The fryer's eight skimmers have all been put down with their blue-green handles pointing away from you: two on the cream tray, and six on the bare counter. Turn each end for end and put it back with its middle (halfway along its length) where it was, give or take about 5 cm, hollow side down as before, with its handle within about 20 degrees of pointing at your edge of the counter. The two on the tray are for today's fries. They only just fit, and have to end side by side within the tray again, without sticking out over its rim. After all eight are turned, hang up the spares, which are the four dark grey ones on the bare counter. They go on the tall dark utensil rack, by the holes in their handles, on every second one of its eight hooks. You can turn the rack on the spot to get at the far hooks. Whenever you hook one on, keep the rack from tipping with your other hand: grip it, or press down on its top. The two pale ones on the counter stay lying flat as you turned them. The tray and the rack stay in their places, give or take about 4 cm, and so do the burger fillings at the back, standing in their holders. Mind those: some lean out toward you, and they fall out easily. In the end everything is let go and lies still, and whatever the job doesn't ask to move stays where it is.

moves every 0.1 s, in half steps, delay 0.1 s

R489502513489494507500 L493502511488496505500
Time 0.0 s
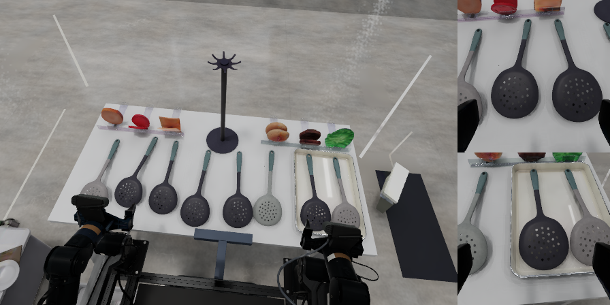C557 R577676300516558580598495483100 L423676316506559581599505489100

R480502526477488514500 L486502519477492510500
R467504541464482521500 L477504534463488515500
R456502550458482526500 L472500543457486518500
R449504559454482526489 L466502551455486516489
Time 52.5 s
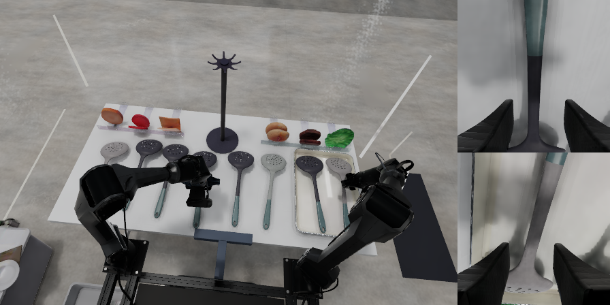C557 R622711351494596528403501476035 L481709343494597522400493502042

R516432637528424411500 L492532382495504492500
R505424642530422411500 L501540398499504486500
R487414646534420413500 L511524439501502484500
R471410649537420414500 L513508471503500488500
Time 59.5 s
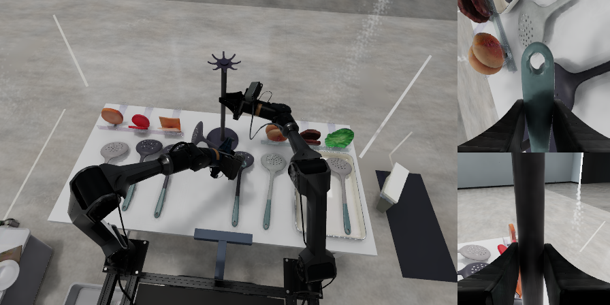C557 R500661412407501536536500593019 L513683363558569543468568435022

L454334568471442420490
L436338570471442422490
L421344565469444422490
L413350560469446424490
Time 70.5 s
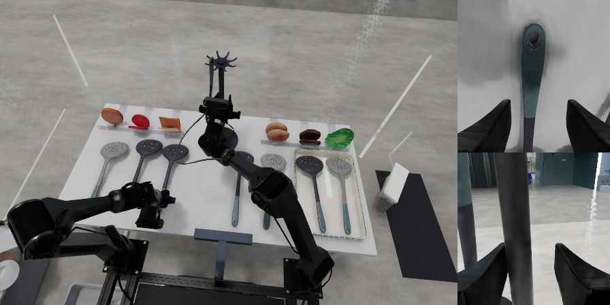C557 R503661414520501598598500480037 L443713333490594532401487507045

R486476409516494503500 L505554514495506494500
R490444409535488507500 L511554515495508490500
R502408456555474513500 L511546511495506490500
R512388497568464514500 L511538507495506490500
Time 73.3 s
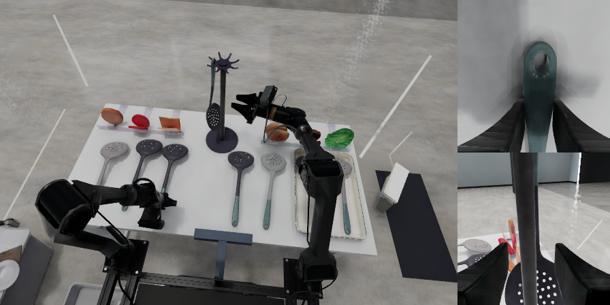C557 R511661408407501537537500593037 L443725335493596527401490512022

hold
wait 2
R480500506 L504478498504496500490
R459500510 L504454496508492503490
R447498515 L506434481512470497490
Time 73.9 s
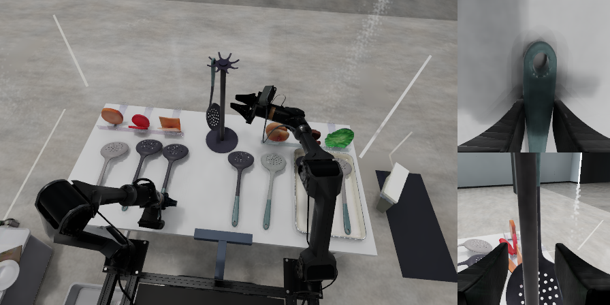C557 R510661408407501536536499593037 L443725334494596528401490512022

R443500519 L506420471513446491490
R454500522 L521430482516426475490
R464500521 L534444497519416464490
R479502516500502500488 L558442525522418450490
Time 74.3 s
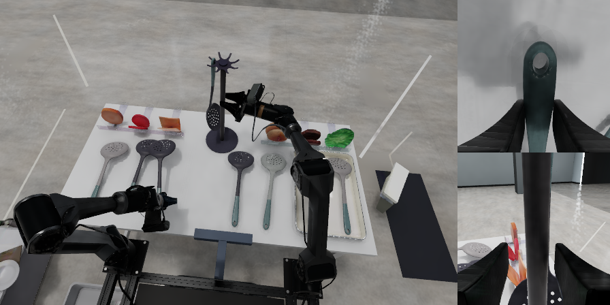C557 R500661410407501536536498593037 L445716330491594532401495484022

R491502511500502500488 L578430547527424441490
R499504508500502500467 L592410566530434433490
R501504508498504500473 L599396574532442429490
R501504506498502500482 L601382575530448425490
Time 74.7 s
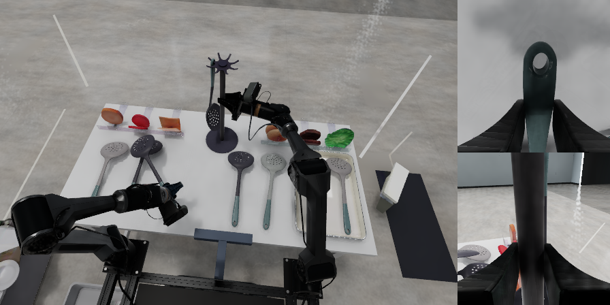C557 R498661411407500536536498593019 L455707337502591542420526447022

R501504506498502500482 L599372576525450423490
R500502504500502500482 L591364572521450420490
R500504502 L581358571517448418490
R500504502 L568354570513448417490
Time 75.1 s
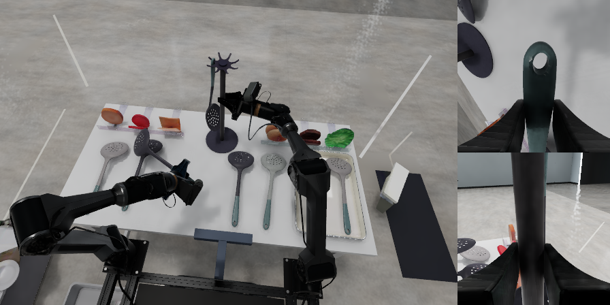C557 R498661411407500536536499593019 L471691348521580555454558433022

L560350571509448415490
L550350568504450413490
L544350566502450413490
L534354565496450414490
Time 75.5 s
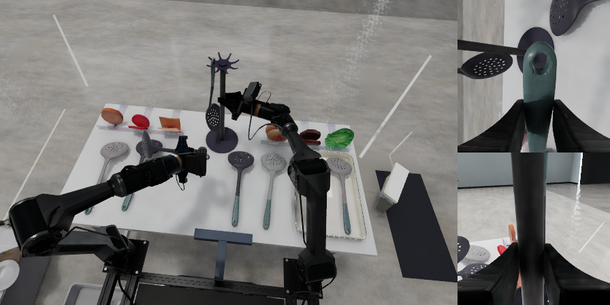C557 R498661411407500536536499593019 L480671359536565567505570429022

L528358566492450412490
L520362567490452411490
L516364563488454409490
L512368565484456407490
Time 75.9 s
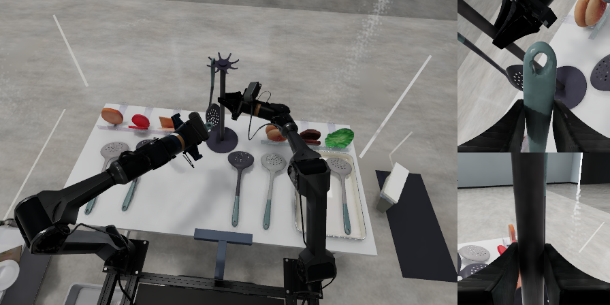C557 R498661411407500536536499593019 L485652370541551575554553434022

L510370567482458407490
L516386573485466419490
L523400576488472429490
L526426572494484452490
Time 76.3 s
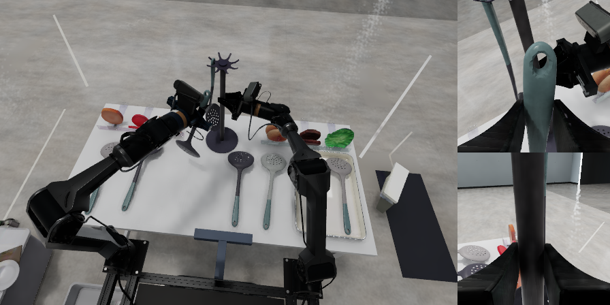C557 R498661411407500536536499593019 L487637383543541581584516448022

L526444564497490468490
L515458539502496482490
L507462515505500490490
L500462500505500492490
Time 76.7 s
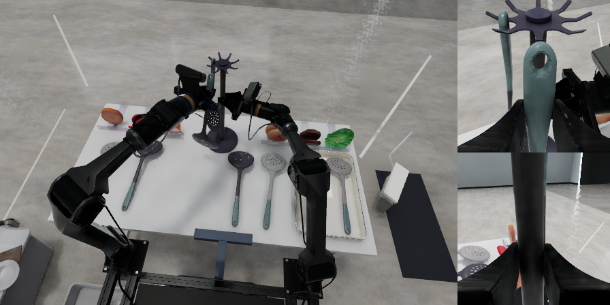C557 R498661411407500537536499593019 L491635393543539582589500453022

L498460496507500491490
L498460496507500493490
L498462496507500493490
L498466496505500493490
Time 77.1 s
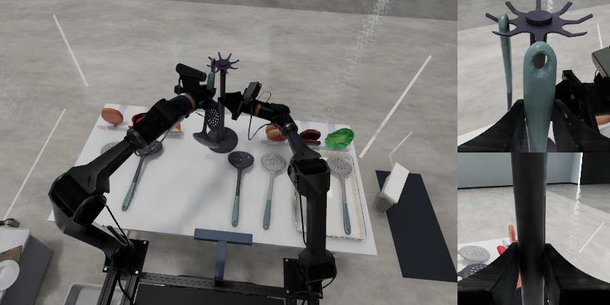C557 R498661411407500537537499593019 L492634393543538582588500453022

L498474496504500496490
L496482496
L496488496
L496494498
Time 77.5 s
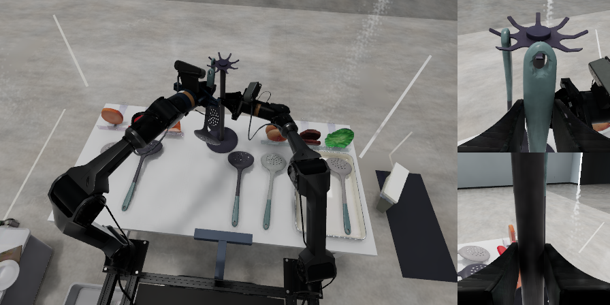C557 R498661411407500537537499593019 L492630393544535583588499453022

L498498498
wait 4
L504508504
L507514507
L509516511
L512520517
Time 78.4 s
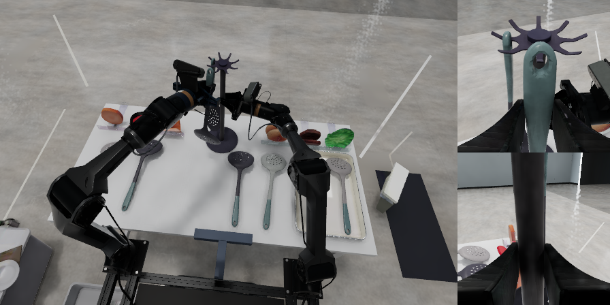C557 R498661411407500536536499593019 L491630393544535583588498453022

L511518515
L509516513
L507512509
L507508509
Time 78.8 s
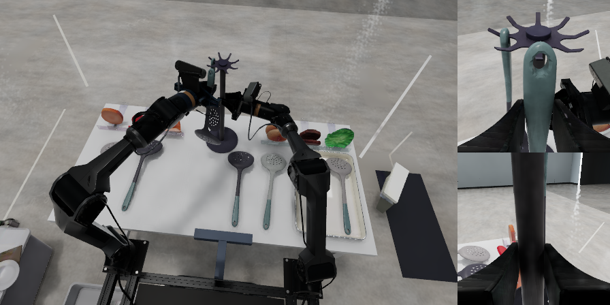C557 R498661411407500536536499593019 L492631394544535583588499453022

L507508507
L505508506
L502504504
hold
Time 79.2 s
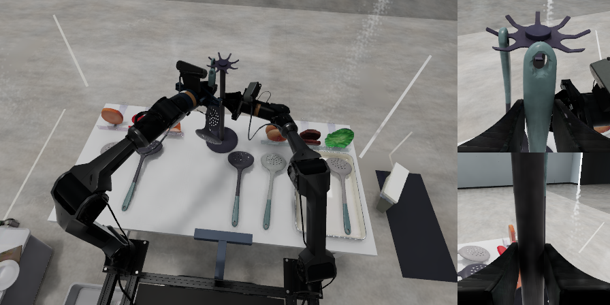C557 R498661411407500536536499593019 L493632395544535583588499453022

hold
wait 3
L500502504
L503506508
L505508512
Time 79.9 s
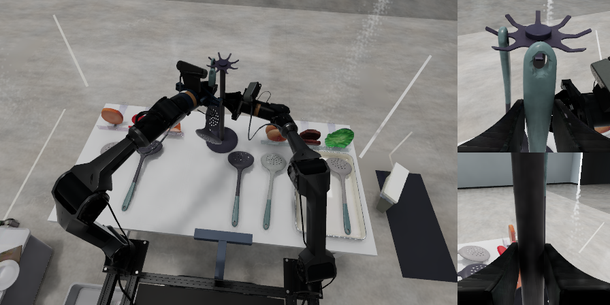C557 R498661411407500536536499593019 L493632395544535583588499453022

L507508511
L509508513
L509508513
L510510517
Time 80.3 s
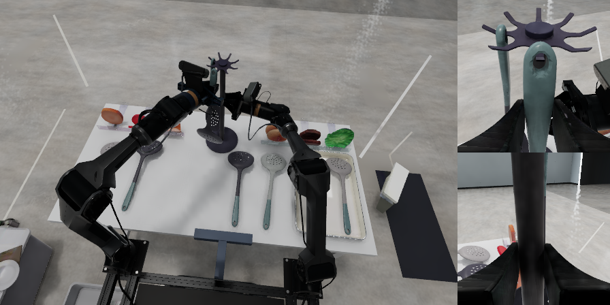C557 R498661411407500536536499593019 L494634397544535583588499453022

L510512517
L507508513
L505504506
hold
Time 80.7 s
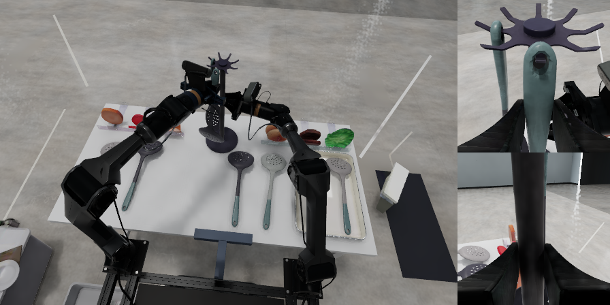C557 R498661411407500536536499593019 L495636400544535582588499453022

hold
hold
L500498500502500500516
L500498500502500500516
L500500500502500500514
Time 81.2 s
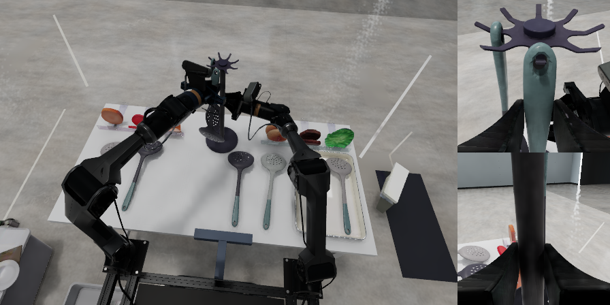C557 R498661411407500536536499593019 L495635400544535583588499453029

hold
L500504498
L498506498
L500506498
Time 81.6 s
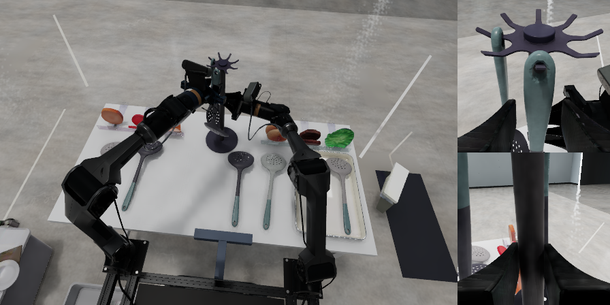C557 R498661411407500536536499593019 L496635400544534583588499453036

L475488470499498494500
L453468444501496488500
L426424432508490471500
L412388433512486459500
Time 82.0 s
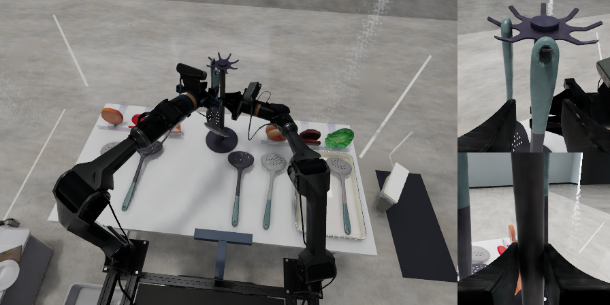C557 R498661411407500536536499593019 L491633395544533584589496455036

L401368443515482446500
L397364449515482442500
L393368451514482436500
L391374449512482435500
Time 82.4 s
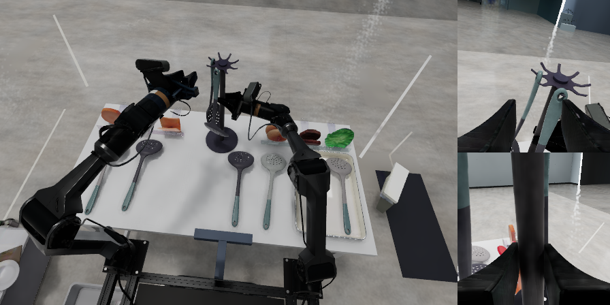C557 R498661411407500536536499593019 L475612386541513590589473463036

L383386446510482427500
L375396445505482423500
R500500502498510500490 L370458459488478415500
R500500502498520500490 L369516475472474408500
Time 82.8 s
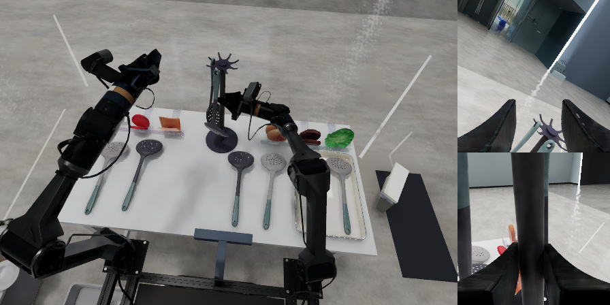C557 R498661411407500537537499593019 L455593378531493595576442471036

R502500504498536500490 L390586502456474416505
R503500508498550502490 L410632522448474428505
R503498510498558502490 L428662526441474441500
R505498510496560502490 L436672524441474447500
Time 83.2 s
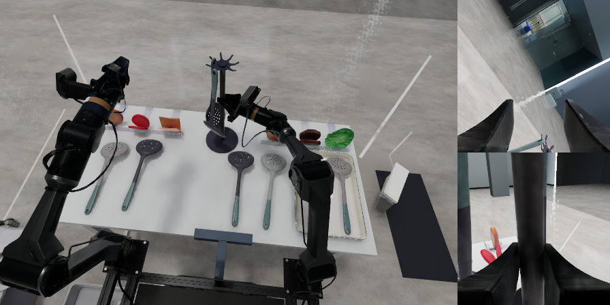C557 R498661411416499554554498584019 L437605378513503599545411497041

R507498509496556502490 L441672511441474451500
R511496507496554502490 L444672505444472455500
R513498509496548502490 L447674495444470453500
R515498507496546502490 L449676486444468453500
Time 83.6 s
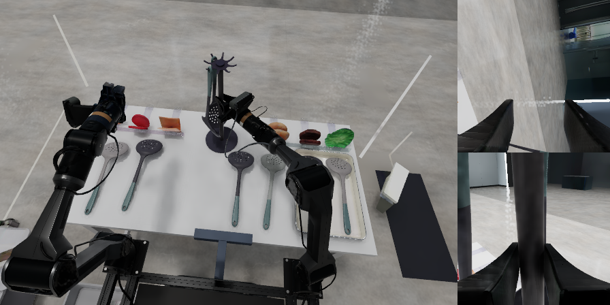C557 R498661412435499576576498565019 L427631379502531595517406530041

R514498505496542504490 L450678474441464451505
R516500505496540504490 L453678464441462449505
R516500505496540504490 L456676452443458447500
R516498505496540504490 L459672441443454447500
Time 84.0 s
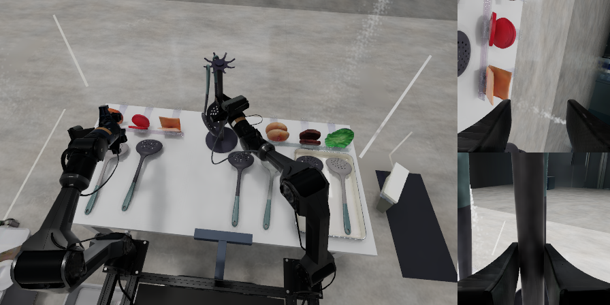C557 R498661413454499589589498546019 L418658374495558582484419556045

R516498505496542504490 L466668429445448443500
R519498506497546506490 L471664418445444441500
R519498506499552506490 L480658407444438437500
R519498506499558506490 L487654399444434435500
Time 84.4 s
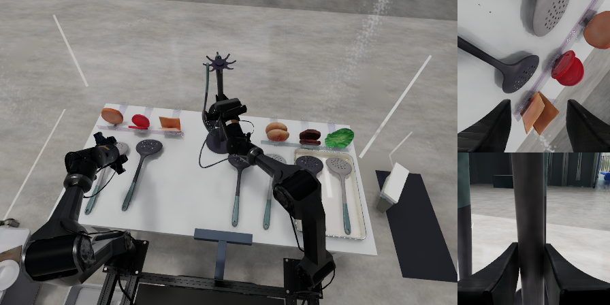C557 R499661413475500597597498525019 L411684363495580560444448565045

R520498504499560506490 L499638396448430434500
R524498504499558506490 L509624397450428434500
R524498502501550506490 L518598408459432441500
R524498502501544506490 L523580418463438447500
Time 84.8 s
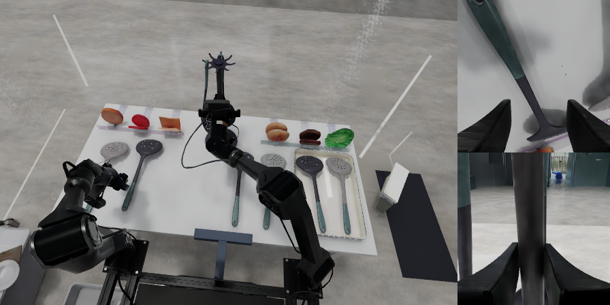C557 R499661413503501600600498497019 L409705347505593537411487544045

R524498502501530506520 L521550446475460464500
R522498502501518506520 L519526470486480477500
R520498502503510506516 L515512487493494487500
R516484501505506512500 L513508491493498491500
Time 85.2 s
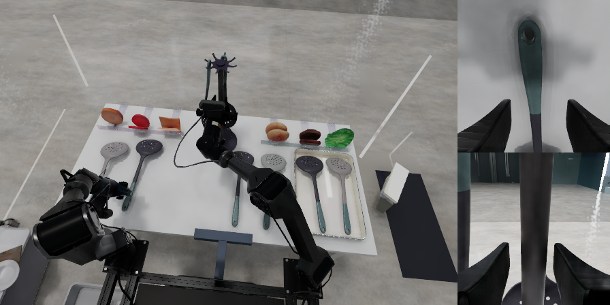C557 R500663413516502599599495484035 L410712340512595530403505524045

R516474501507506513500 L513508489493500493500
R516474501507506513500 L513508489493502493500
R514476501507506511500 L511506491495502494500
R510480501507504509500 L508504495
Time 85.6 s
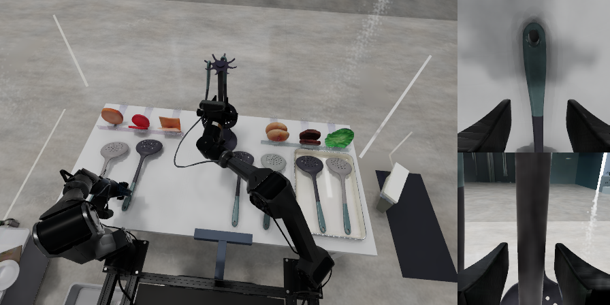C557 R501663413518502598598495482037 L411712339514595528403508523045

R506486499505502508500 L504502498
R502490500
R500492500
R500494500
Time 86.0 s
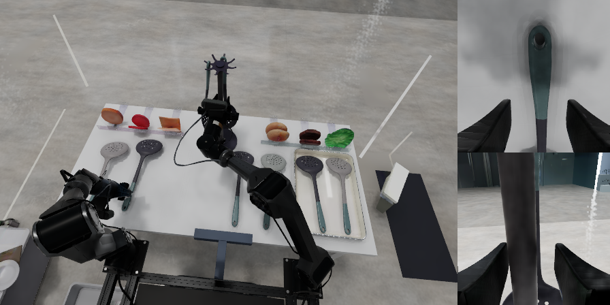C557 R502662413519501598598499481037 L412713339515595527403509523045

R500496500
hold
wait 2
R491500463 L503520506498498500500
R482500427 L505542514496496502500
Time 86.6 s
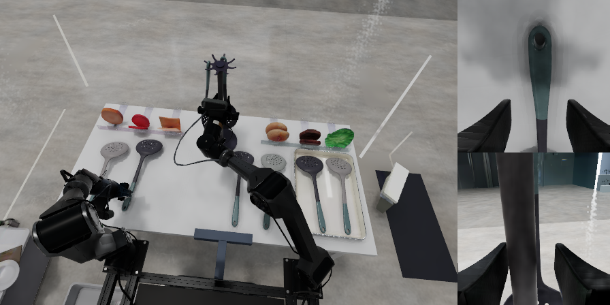C557 R502661413520501598598500480037 L412713339516595527403510523045

R478480406514492501500 L503554516496496504500
R473458398528484504500 L500554518499496508500
R483426441547472506500 L497546514499496510500
R488406481561464507500 L497540510499496510500
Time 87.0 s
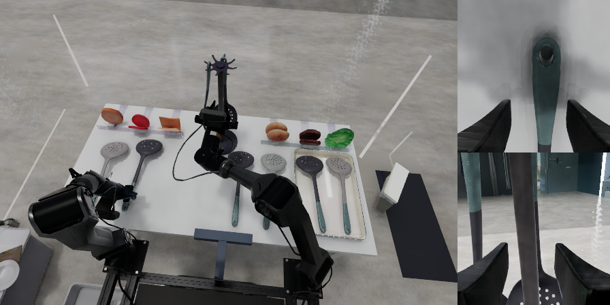C557 R499657400515493599599503485037 L414722339515596523403511521045

R495404510563454507500 L495524508501498508491
R504412522558450503500 L497512506503498506491
R506432520550446500500 L497502506502500504460
R505446516542442494500 L498502504502500502463
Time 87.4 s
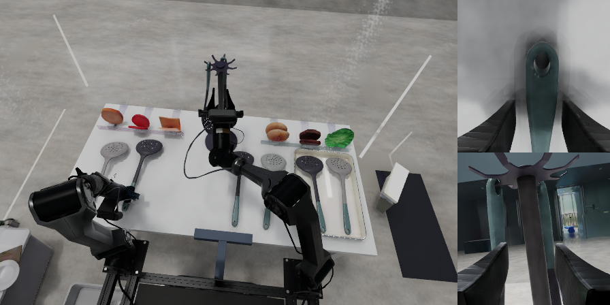C557 R500640402493460592599509511037 L413725340512597523402507519030

R503468508531438489500 L500502502500500502477
R502484502525436486500 L498502502500500502478
R500508496512434479500 L500502502500500502478
R499524492504434476500 L500502500500502502478
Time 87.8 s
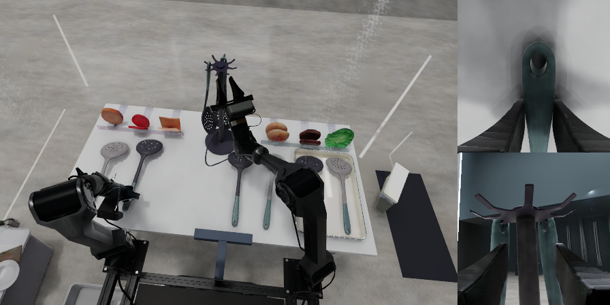C557 R502633404464445576590501543037 L413725340511597523402507519022

R501548490491436469500
R507562487483436465500
R517578484474442460500
R527586484468446459500
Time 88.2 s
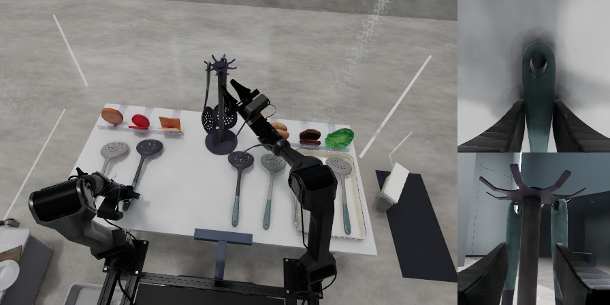C557 R505639404432456559569490572037 L413725341511597523402507520022

R535596487462454455500
R541600490456460454500
R520594504460470459500
R495588516463478467500
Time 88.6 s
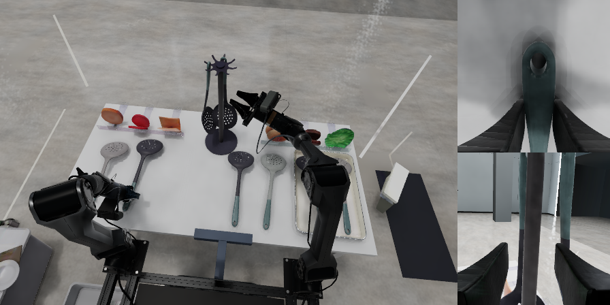C557 R512652402412485546547492588037 L413725341511597523402507520022

R485564515476488480500
R487544511485494489500
R493528507492500497500
R492520505
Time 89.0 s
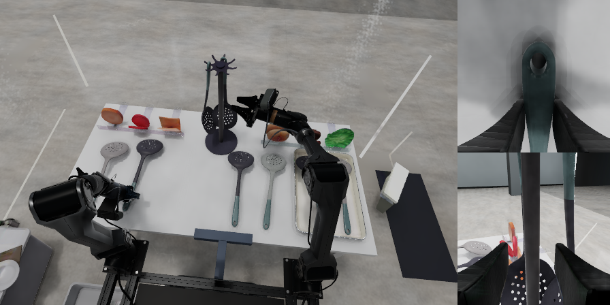C557 R512659403408500539539497592037 L413725341511597523402507520022

R494518505
R494518505
R494516505
R496514504
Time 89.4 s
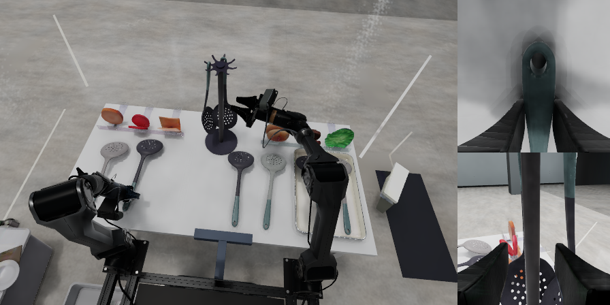C557 R511660403408501539539497592037 L413725341511597523402507520022

R498508502
hold
hold
hold
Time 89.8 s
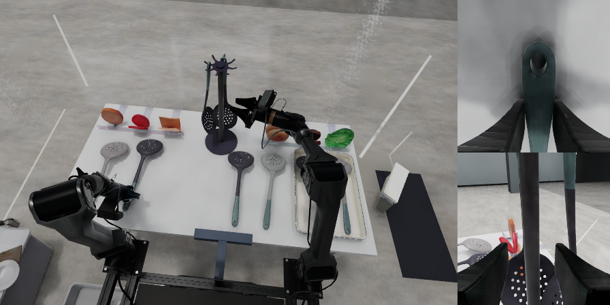C557 R511661403408501540540498592037 L413725341511597523402507520022

hold
R479498508 L502478496502506498490
R455498516 L501454494503510494490
R442496523 L510440477499530494490
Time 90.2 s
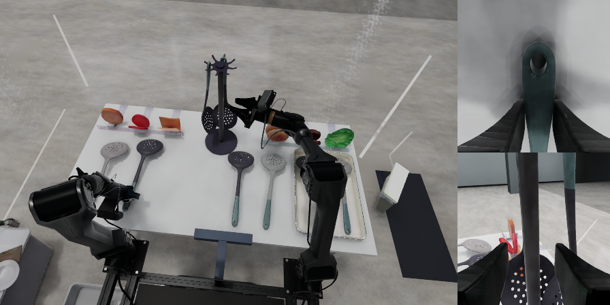C557 R509662404408501540540499592037 L413725340512597523402507521022

R438492526 L515434465496550496490
R448490523 L519450462494570503490
R458490520 L519468464493580509490
R475490514502500502488 L516468495499586516490
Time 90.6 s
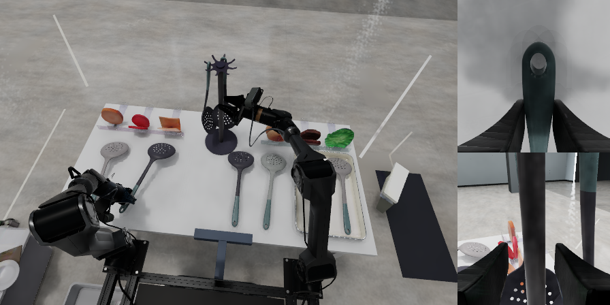C557 R499662407408502540540499592037 L417718334520597514412511546022

R487490509502500500488 L512462523508590521490
R496490504502500500467 L510440563522590526490
R500490504502500500473 L510426587533586529490
R500490500504500500482 L519406605541582533490
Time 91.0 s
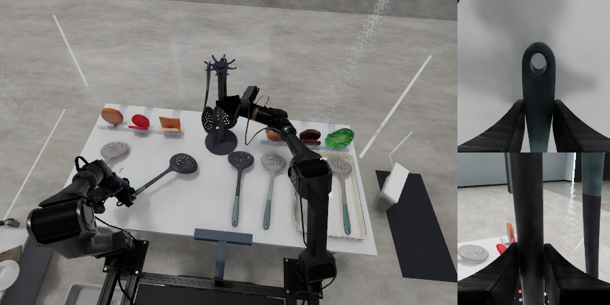C557 R497662409408502540540500592019 L419713338515598509443501582022

R500490500504500500482 L526396610545578534490
R500492500504498500482 L535388603545576536490
R500492498 L541386597544576538490
R500492498 L548384588542574542490
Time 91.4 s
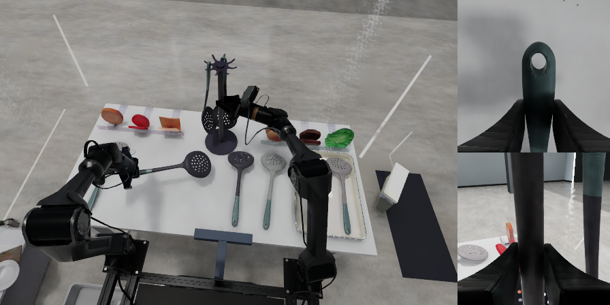C557 R497662409408502540540499592019 L424699355506596526487475596022

R500494498 L553382582542574544490
R500494498 L561382573542570546490
R500494498 L564380569544570548490
R500494498 L572378562546568548490
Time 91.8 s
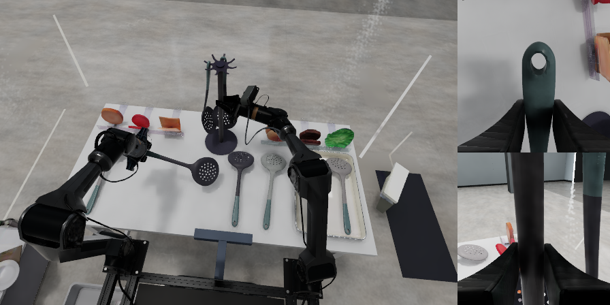C557 R497662409408502540540499592019 L434683367499590544535459584022

R500494498 L577378557547566550490
R500494498 L587378551546562548490
R500496498 L592378546546560548490
R500496498 L599378535548558546490
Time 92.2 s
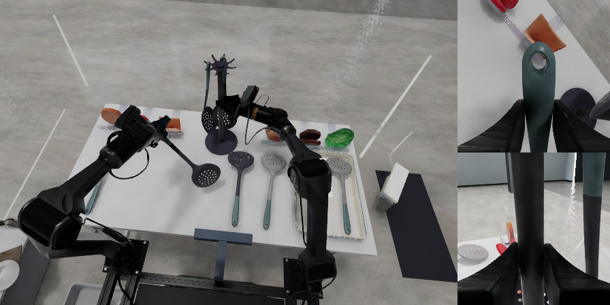C557 R497662409408502540540499592019 L449667376498576565574457553022

R500496498 L601378527548556546490
R500496498 L606378517550554544490
L607380511550550544490
L609382504550546542490
